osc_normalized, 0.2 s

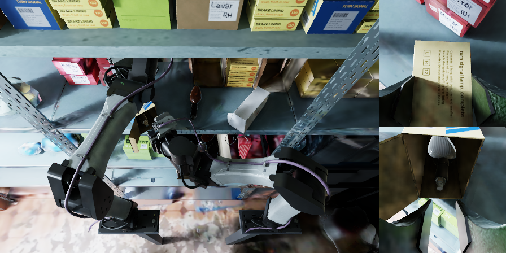R 259 156 35, 80 60 -7, 60 -80 0, 33. L 377 247 100, 68 53 -51, 62 -79 0, 72. Camera -119 41 679, 52 -1 -85, 0 -100 1

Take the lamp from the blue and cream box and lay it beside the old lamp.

[0.074, 0.068, -0.025, 0.000, 0.000, -0.011, 0.22, 0.000, 0.000, 0.000, 0.000, 0.000, 0.000, 0.26]
